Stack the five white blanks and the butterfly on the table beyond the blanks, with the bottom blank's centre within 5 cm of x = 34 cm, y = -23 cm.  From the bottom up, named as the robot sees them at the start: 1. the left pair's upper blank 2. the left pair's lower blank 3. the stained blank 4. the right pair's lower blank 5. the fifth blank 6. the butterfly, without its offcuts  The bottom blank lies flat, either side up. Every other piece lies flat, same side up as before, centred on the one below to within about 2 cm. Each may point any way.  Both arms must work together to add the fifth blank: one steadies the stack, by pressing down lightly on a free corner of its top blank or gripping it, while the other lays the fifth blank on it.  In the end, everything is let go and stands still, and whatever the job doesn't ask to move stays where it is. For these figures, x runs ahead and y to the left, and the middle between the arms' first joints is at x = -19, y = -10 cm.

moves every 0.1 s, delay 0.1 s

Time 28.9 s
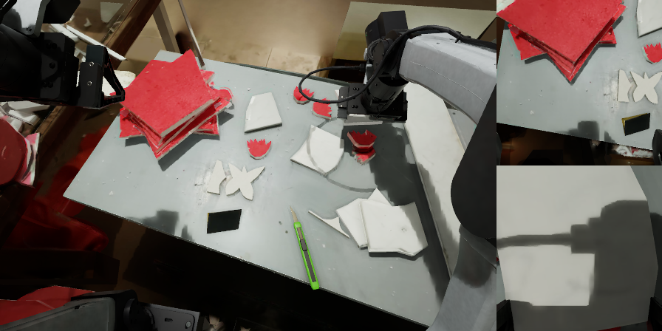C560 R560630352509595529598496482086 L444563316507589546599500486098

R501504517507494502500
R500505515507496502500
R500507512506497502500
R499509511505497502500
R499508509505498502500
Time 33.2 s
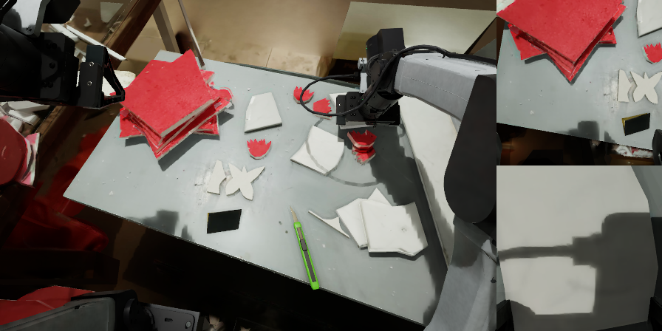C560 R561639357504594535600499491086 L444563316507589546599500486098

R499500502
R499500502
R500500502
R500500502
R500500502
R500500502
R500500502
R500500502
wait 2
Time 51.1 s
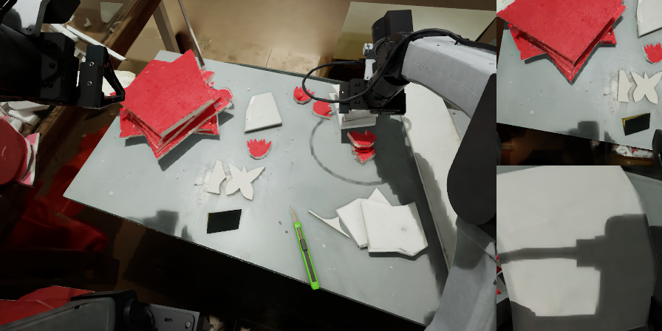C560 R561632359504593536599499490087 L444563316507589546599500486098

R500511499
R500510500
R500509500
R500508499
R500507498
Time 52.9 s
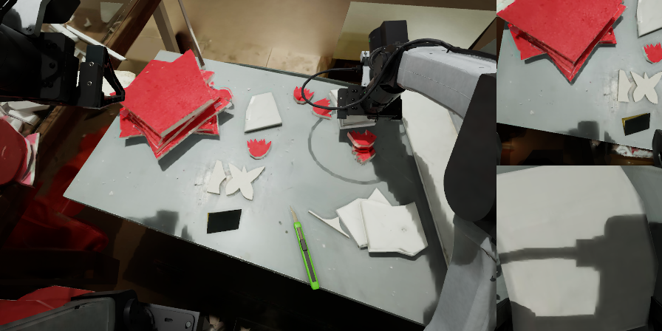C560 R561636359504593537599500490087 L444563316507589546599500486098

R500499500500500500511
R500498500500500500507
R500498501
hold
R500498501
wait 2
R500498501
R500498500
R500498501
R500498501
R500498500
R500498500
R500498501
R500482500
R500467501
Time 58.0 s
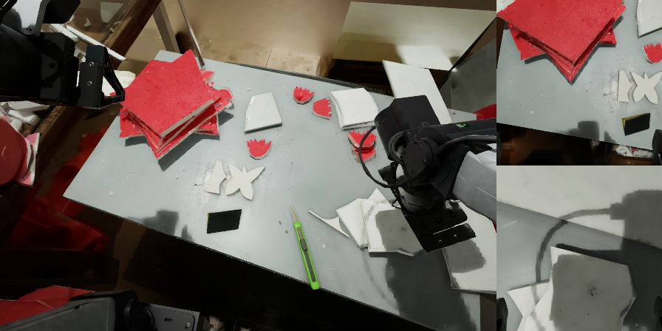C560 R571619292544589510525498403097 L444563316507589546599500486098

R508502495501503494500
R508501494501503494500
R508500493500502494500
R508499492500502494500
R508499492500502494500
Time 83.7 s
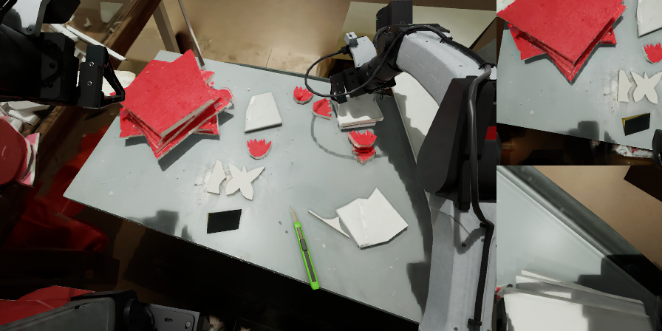C560 R558635378485588545595500532097 L444563316507589546599500486098

R500497501
R500497501
R500497501
R500497501
R500497501
R500496501
R500497500
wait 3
R499484499
R500468499
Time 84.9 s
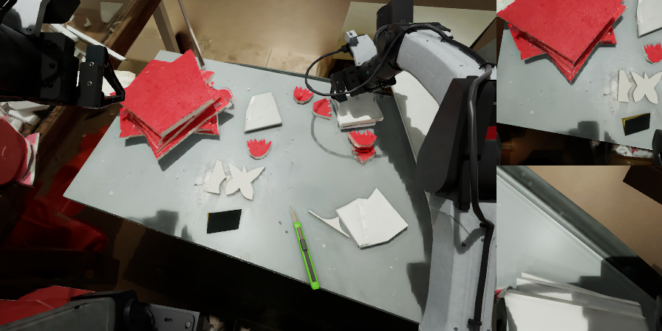C560 R558634379485587546595500532097 L444563316507589546599500486098

R499452492499503500500
R498446482498507500500
R496464463495514501500
R495467452496521501500
R497468460499520500500
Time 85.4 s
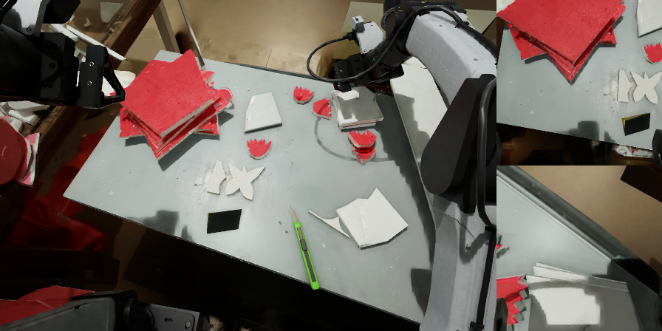C560 R558626374486589543596502526097 L444563316507589546599500486098

R494469470505521499500
R493474473507523498500
R495481474505521498500
R496478474506523498500
R497476473507525498500
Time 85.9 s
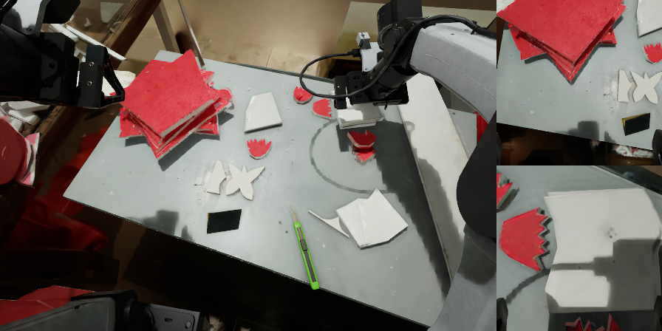C560 R556624358494592539600504507097 L444563316507589546599500486098

R499478474506522498500
R498478472506523498500
R498479469506525498500
R499483470505522498500
R498482468505524498500
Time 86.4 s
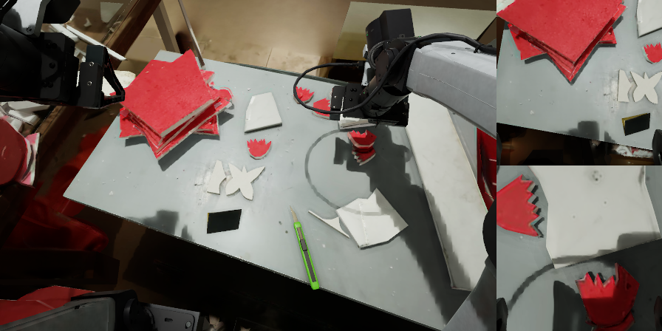C560 R554622345505592538598502481097 L444563316507589546599500486098

R499483465505526498500
R501485468504523497500
R500485464504524497500
R501487459503526497500
R503490460502522497500
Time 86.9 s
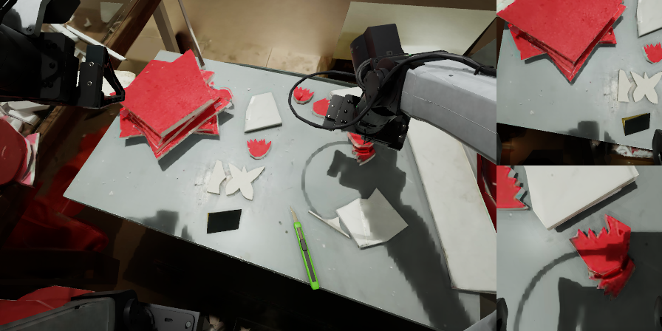C560 R551621334514592537591503459097 L444563316507589546599500486098

R503490456501524497500
R504491452500526497500
R504492456499523496500
R504492452499524496500
R505493448499526496500
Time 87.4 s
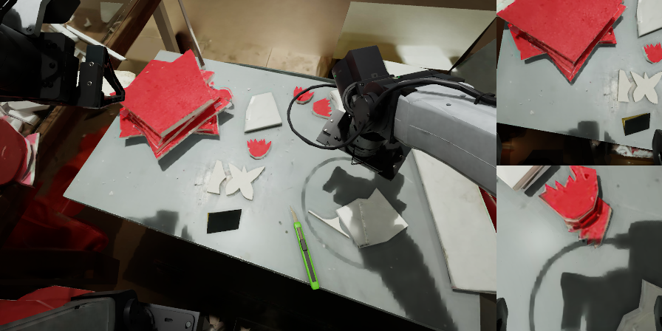C560 R549620322521593532579504439097 L444563316507589546599500486098

R507494452499522496500
R507494449499524495500
R507494447499526495500
R508495452498522495500
R509495451498522495500
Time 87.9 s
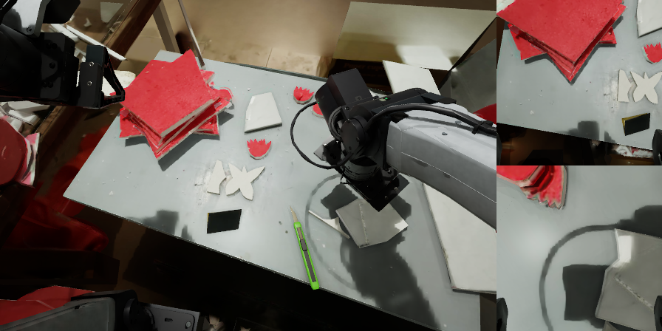C560 R546620309526593524562504421097 L444563316507589546599500486098

R510496453498522494500
R510497452498521494500
R511496461498516493500
R513500469498514493500
R512504475499512493500
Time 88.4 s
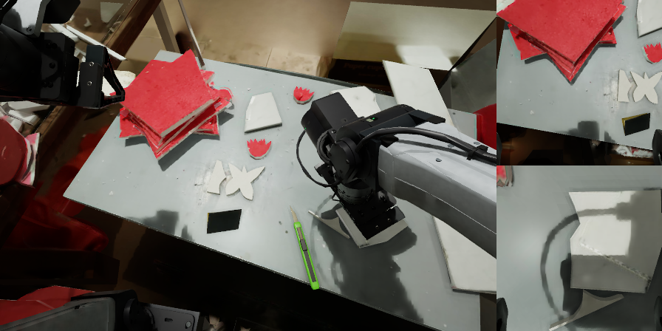C560 R544621298529594517544502410097 L444563316507589546599500486098

R512507476498510493500
R511508478498508493500
R511507481498507493500
R510506483498505493500
R510507486499503493500
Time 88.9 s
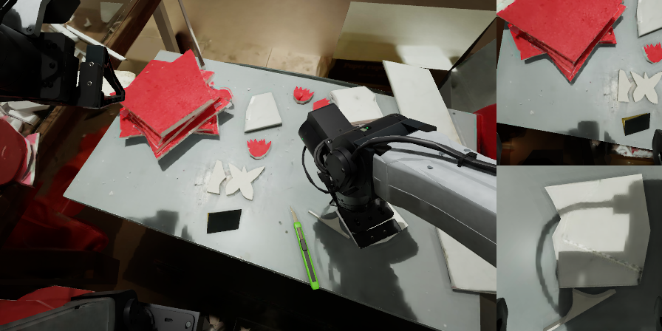C560 R544624295530594513535502406097 L444563316507589546599500486098

R509509489498502493500
R509511491499502493500
R509508492499501493500
R509504491500501493500
R509502491500501493500
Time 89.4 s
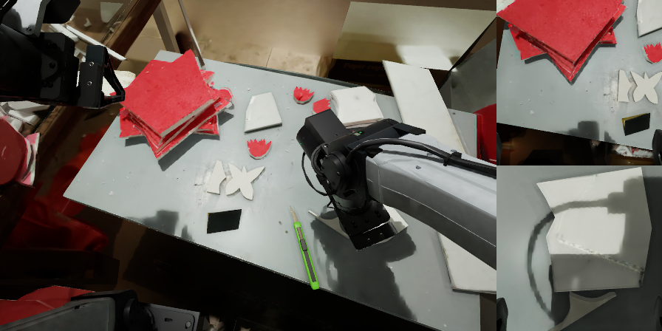C560 R544626294531594512534501406097 L444563316507589546599500486098

R510501490499501493500
R510501490499501493500
R510501490499501493500
R510501490499501493500
R510501490499501493500
R510501490499501493500
R509501490499501494500
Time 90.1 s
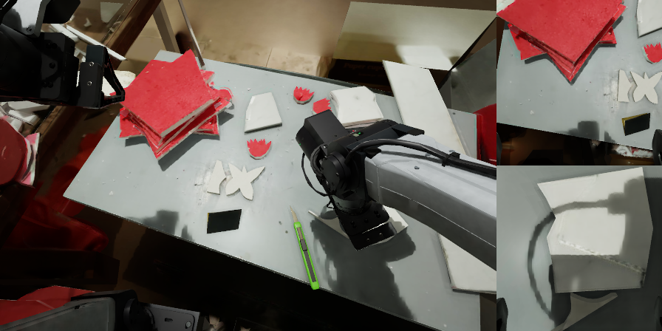C560 R545627294532594512533501406097 L444563316507589546599500486098

R507500492499501495500
R505498494499500497500
R504498495
R504498495
R504498495
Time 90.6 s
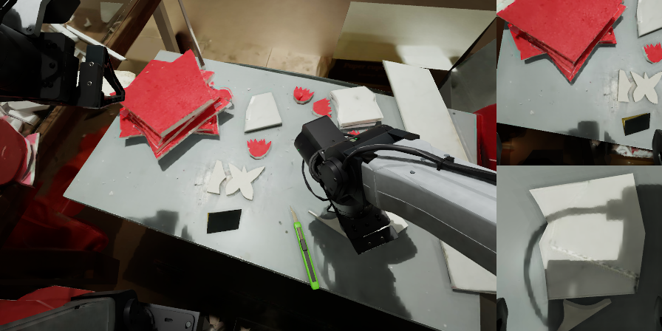C560 R546627293535593512533500405097 L444563316507589546599500486098

R504498495
R504498495
R504498495
R503498495
R503498496
R502497497
R502498497
R502498497
R501498497
R501497497
R501497497
R501497498
R501497498
R501497498
R501497498
R501497498
R501498498
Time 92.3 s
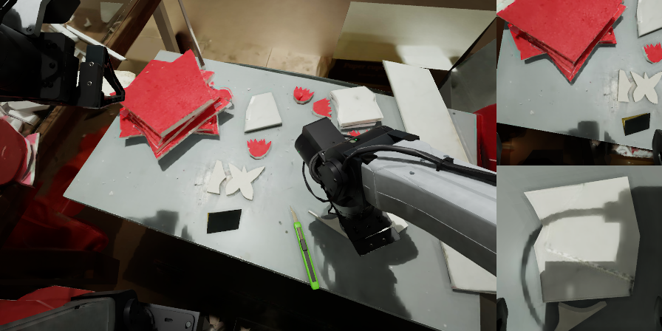C560 R546627293536593511533499405097 L444563316507589546599500486098

R500498499
R500498500
R500498500
R500498500
R500498500
R500498500
R500498500
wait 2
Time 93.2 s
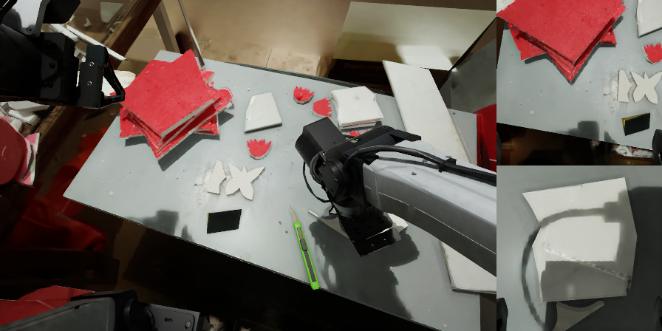C560 R547627292536593511533498405097 L444563316507589546599500486098

hold
hold
R501507499
R501512499
R501515500
R499514505503501501500
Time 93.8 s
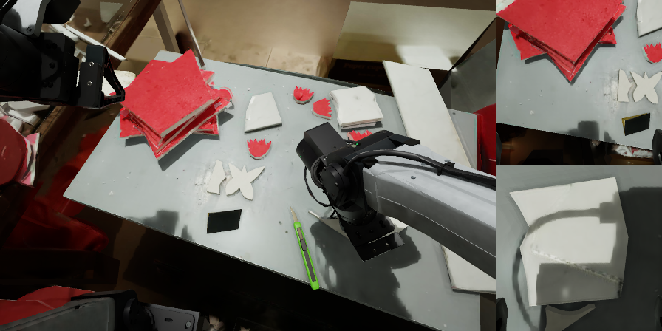C560 R548628290537592509533496406097 L444563316507589546599500486098

R497513509504501502500
R497512510504501502500
R497513510503501502500
R497514509503501501500
R497515509
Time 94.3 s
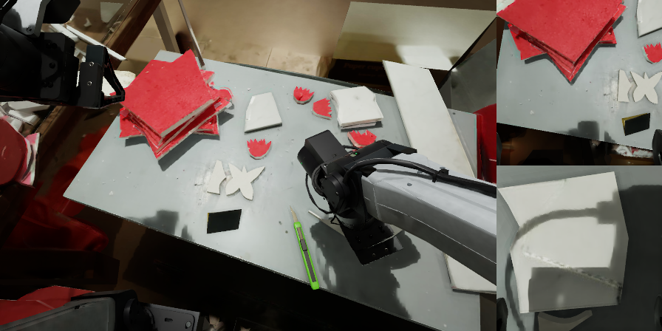C560 R548631289537593510533497406097 L444563316507589546599500486098

R497513508
R497511508
R497509508
R498509507
R498508507
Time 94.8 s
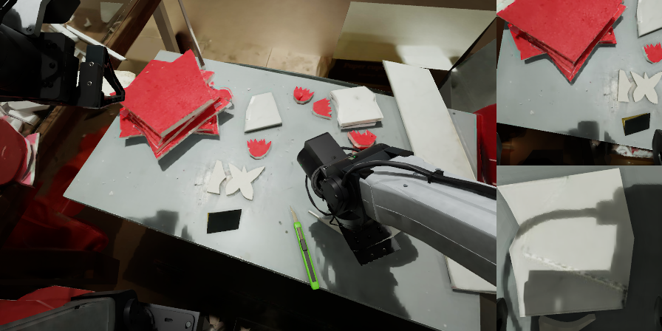C560 R548633290537592510533498406097 L444563316507589546599500486098

R498508506
R498508507
R498508507
R498508507
R498508507
R498508507
R498507506
R498504505
R499501503
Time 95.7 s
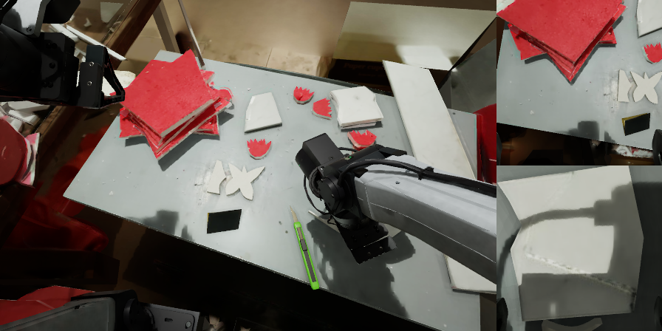C560 R548635291537592511533498406097 L444563316507589546599500486098

hold
hold
hold
R500504501
R500507501
R500510501
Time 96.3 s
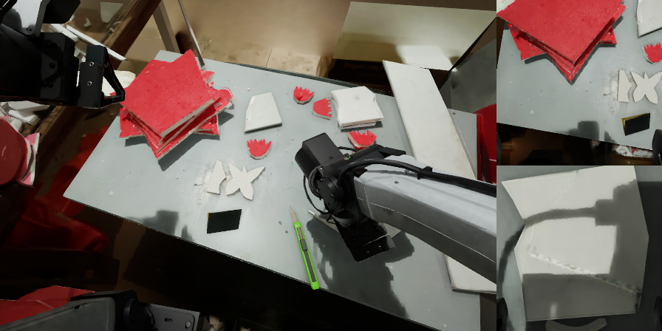C560 R547635291536592511533499405097 L444563316507589546599500486098

R500510500
R500510500
R500510500
R500508500
R500505501
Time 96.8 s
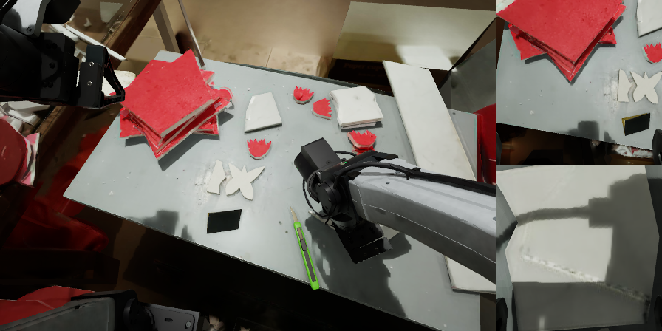C560 R547639291537592511533498406097 L444563316507589546599500486098

R500502501
hold
hold
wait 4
R500500500500500500495
R499499500500500500495
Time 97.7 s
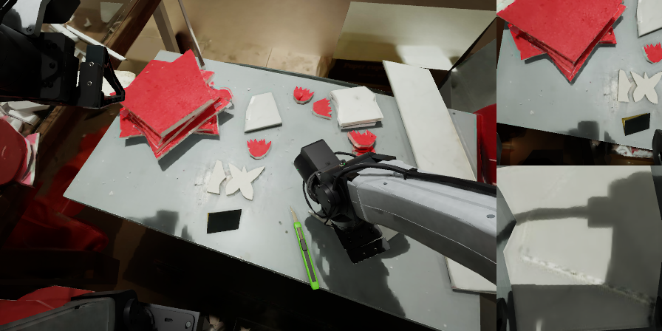C560 R547639291536592511532499405096 L444563316507589546599500486098

R499499500500500500492
R500499501500500500492
R500499500500500500492
R500499500500500500492
R500499501500500500492
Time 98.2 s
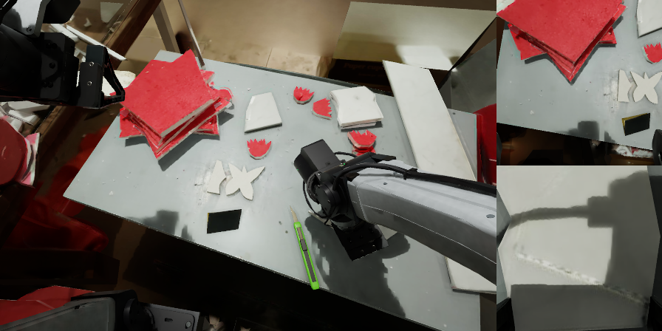C560 R547639291536592511532499405086 L444563316507589546599500486098

R500499501500500500495
R500484500500500500506
R499469500
R500450506500497500500
R501433512501494500500
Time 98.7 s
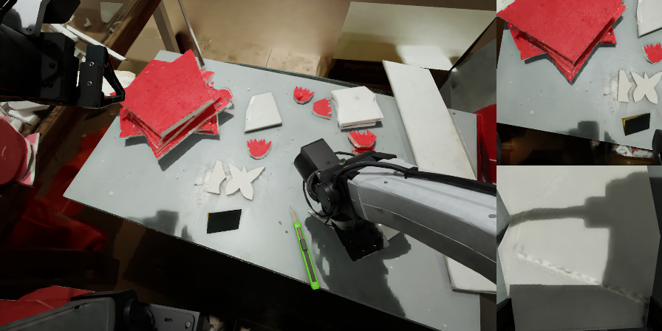C560 R547639291537592510532498405086 L444563316507589546599500486098

R505442523501487500500
R511460528498480499500
R513479519495482497500
R510486524495478498500
R507489533496475498500
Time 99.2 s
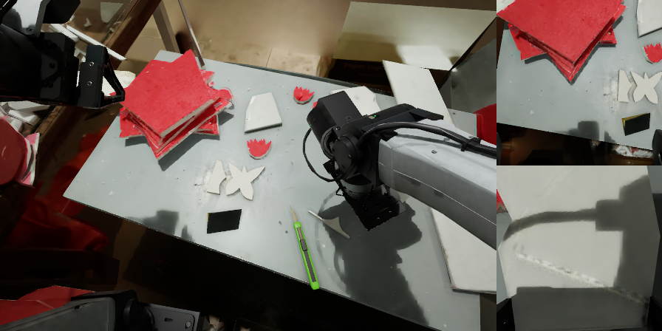C560 R549622302534592518543502410086 L444563316507589546599500486098

R505491530497479499500
R502491538500477501500
R500490544501474502500
R498490540502478503500
R498489545503476504500
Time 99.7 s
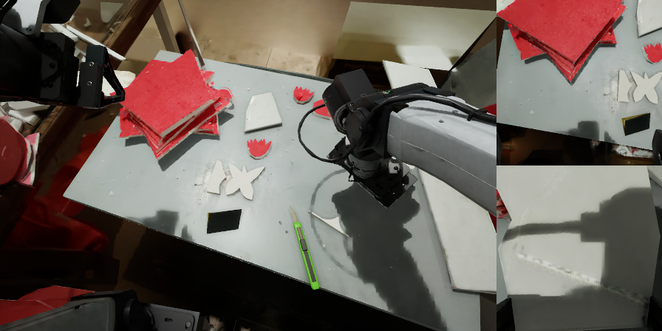C560 R553622311533592520562494422086 L444563316507589546599500486098

R498489548503474504500
R497489542503478504500
R498489546504476504500
R497488548503474504500
R497488543504478504500
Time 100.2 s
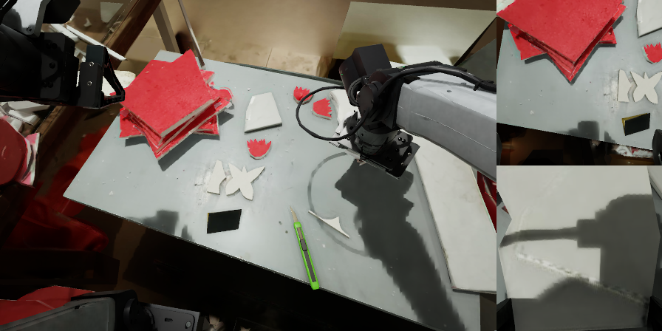C560 R555621322528593524577494436086 L444563316507589546599500486098

R498488547505476504500
R498488548504474504500
R497488543504478504500
R498488546505476504500
R498487546504473504500
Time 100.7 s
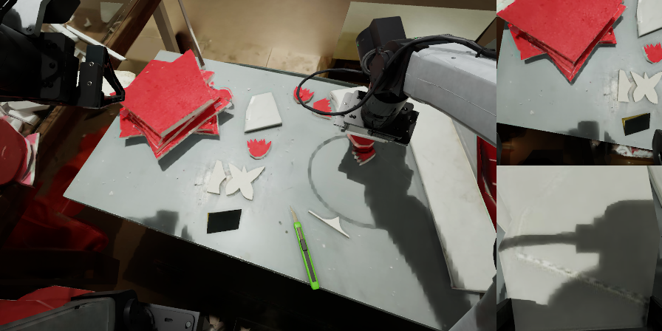C560 R558621337519594529590495457086 L444563316507589546599500486098

R497487541504477504500
R498491539503477503500
R497494533502477503500
R497495534502478503500
R496495524502483504500
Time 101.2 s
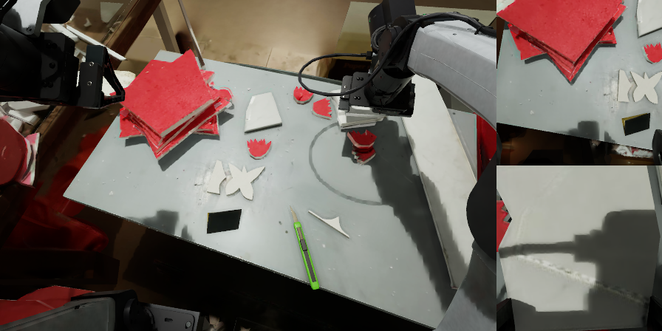C560 R560620351512593534597496478086 L444563316507589546599500486098

R496499516501486504500
R494502512501488504500
R494504513502490504500
R495504513503492504500
R495501515504493504500
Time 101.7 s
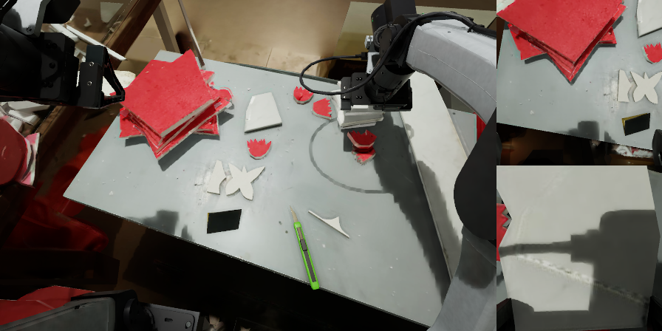C560 R560624354508594532599496488086 L444563316507589546599500486098

R496498516505493504500
R496499516506494504500
R496500517506495504500
R495500516507495504500
R495500514506495504500
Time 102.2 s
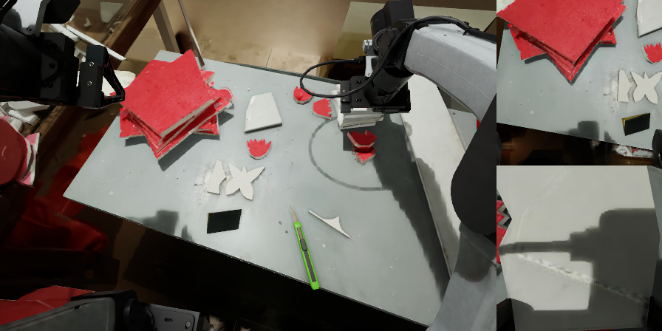C560 R560626355507595532599496491086 L444563316507589546599500486098

R495499513505495504500
R495498511504495504500
R495498511504496503500
R495498511504496503500
R495497511504496504500
R495497511504496504500
R495497511505496503500
R495497511505496504500
R496497511505496504500
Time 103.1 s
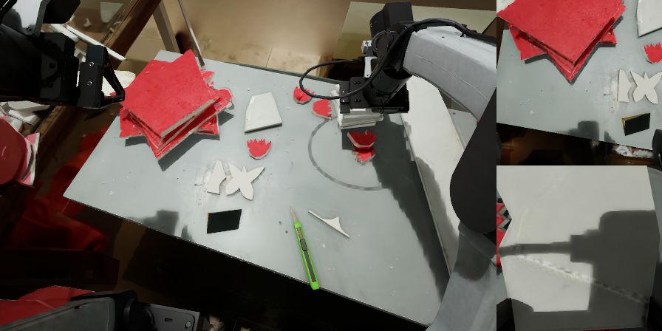C560 R560627355507594532600496491086 L444563316507589546599500486098

R495497511504496503500
R495497510504496503500
R495497510504496503500
R495501510504496504500
R495505510504496504500
R495508510504496504500
R495510510504496503500
R495507511504496503500
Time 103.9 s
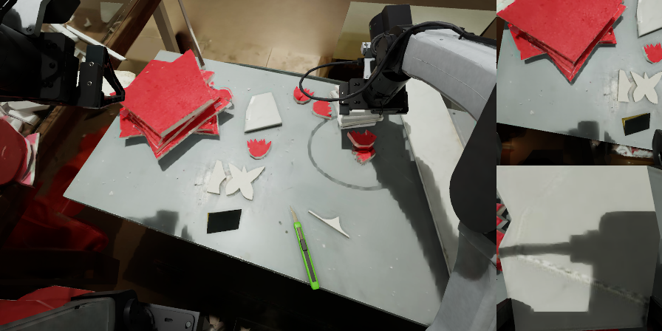C560 R560629355507594533600496491086 L444563316507589546599500486098

R495506511504496504500
R495506511505496504500
R495506511505496504500
R495504510504496503500
R496502509503496503500
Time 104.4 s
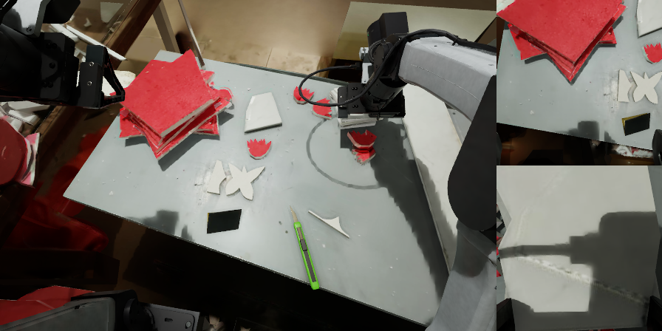C560 R560631356507594533600496491086 L444563316507589546599500486098

R496502508503496503500
R495501508503496503500
R496502508503496503500
R495502508503496503500
R495502508503496504500
R495502508503496504500
R496501508503496503500
R496501508503496503500
R496501508503496503500
R496501508503496503500
R496501508503496503500
R496501507502496503500
R497501505502497503500
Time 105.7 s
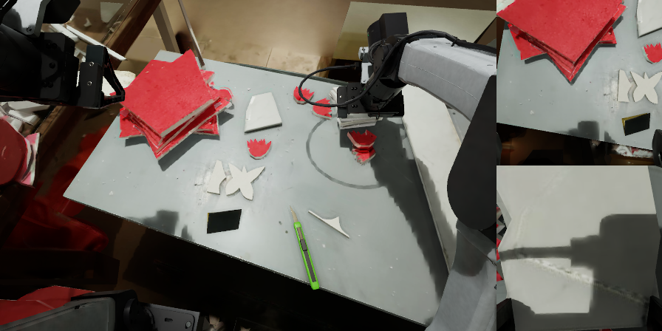C560 R560632357505594535600497493086 L444563316507589546599500486098

R497500503
R498499502
R498499502
R498499502
R499499502
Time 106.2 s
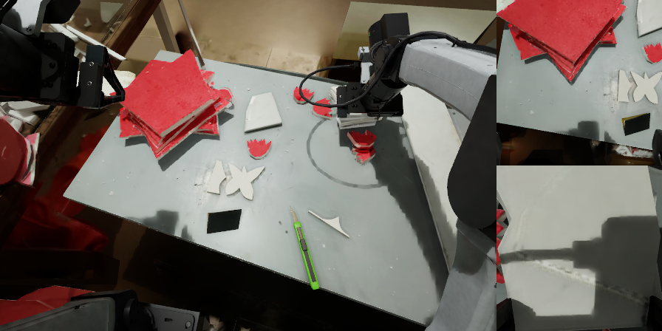C560 R559632357503593536600499495086 L444563316507589546599500486098

R499499502
R499499502
R499499502
R499499502
R499499502
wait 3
R500499500500500500514
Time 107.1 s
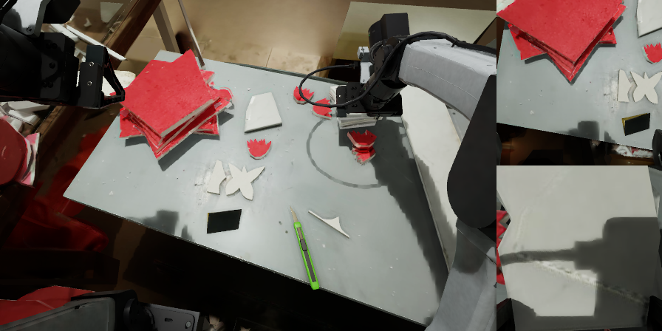C560 R559632358502593536600499495086 L444563316507589546599500486098

R500499500500500500512
R500499500500500500508
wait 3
R500485500
R500471500
R495452501
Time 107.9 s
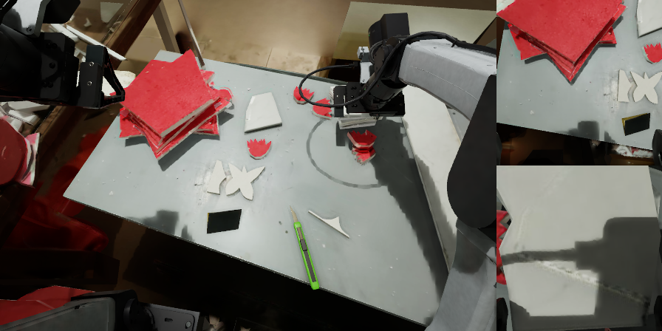C560 R559632358502593536600500495097 L444563316507589546599500486098

R490436500
R475448497501499500500
R463468492500498500500
R452485487498497500500
R448485490500498500500
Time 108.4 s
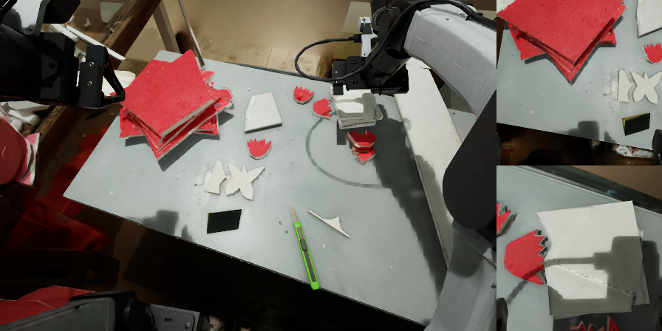C560 R556618362501592540600500497097 L444563316507589546599500486098

R451483495503500499500
R457482498504501499500
R458482501505502499500
R457482504506502499500
R457484505506502499500
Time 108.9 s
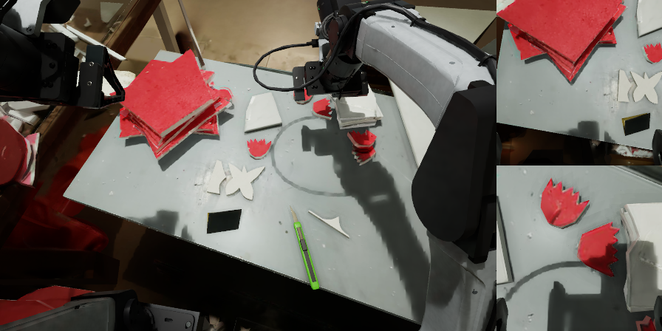C560 R533617360497592540600501505097 L444563316507589546599500486098

R456490505505502498500
R456494505504502498500
R457495504504502498500
R460497503504502498500
R465498502503502498500
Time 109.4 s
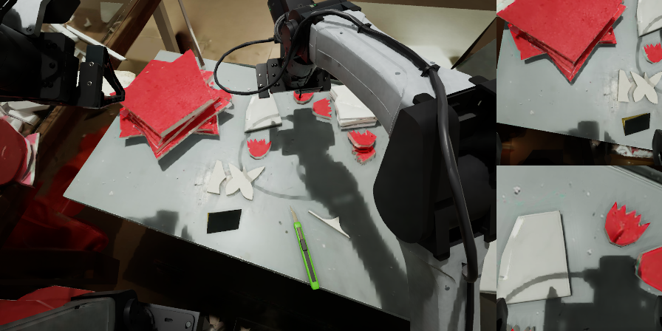C560 R515615363495589545600501509097 L444563316507589546599500486098

R471499503503503498500
R479499503502503498500
R486502502501504498500
R491504502501504498500
R493505501501504498500
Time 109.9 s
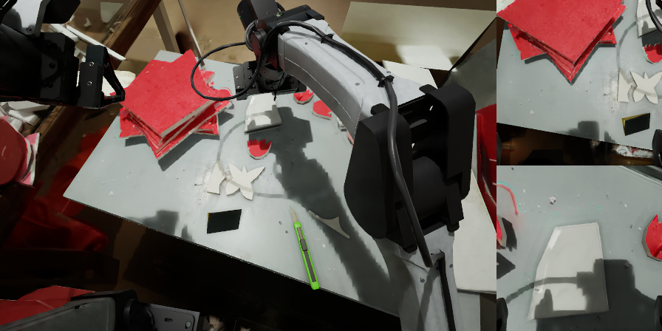C560 R505617365494588548599501511097 L444563316507589546599500486098

R493505501501503498500
R491502503502503498500
R491499503503502499500
R492498504503503499500
R493498505503503499500
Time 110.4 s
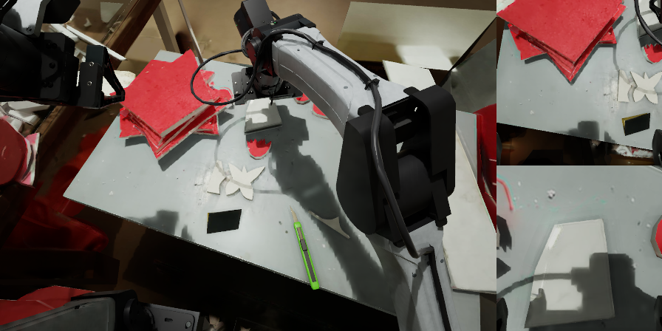C560 R504622365495589546599500511097 L444563316507589546599500486098

R493499505503503499500
R493498504503503499500
R494495503503503499500
R494492503504503499500
R494491503504503499500
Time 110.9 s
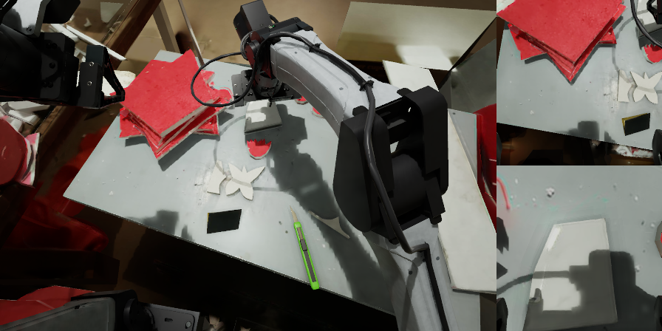C560 R503624366495589545599500510097 L444563316507589546599500486098

R494492503504502499500
R494492503504502500500
R493492503504502500500
R494492502504502500500
R494492502503502499500
R494492501503502499500
R494492501503502499500
R494493501503502499500
R494493501503502499500
R494493501503502499500
R494493501503502499500
R494493501503502499500
